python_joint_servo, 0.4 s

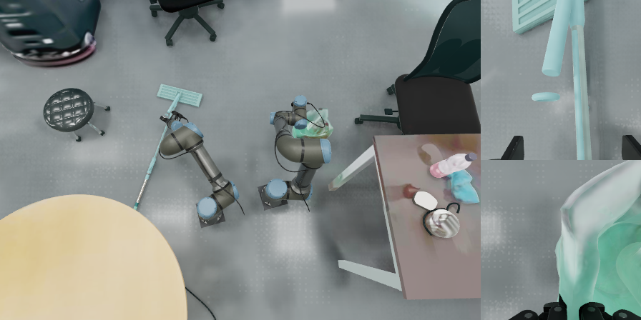R joints -107 -104 -117 -51 84 3, 422 -512 251, -4 -11 -99, -34 -93 12, 9. L joints -70 -151 -94 18 94 59, 787 368 85, 63 26 -73, -41 -69 -60, 87. Camera -284 89 1960, 31 -9 -95, -27 -96 0
right.servo_j([-1.871, -1.810, -2.039, -0.894, 1.468, 0.052])
right.gripper.move(0.009)
left.servo_j([-1.225, -2.637, -1.637, 0.307, 1.634, 1.033])
left.gripper.move(0.087)

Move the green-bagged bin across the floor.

right.servo_j([-1.850, -1.908, -1.950, -0.881, 1.467, 0.020])
right.gripper.move(0.000)
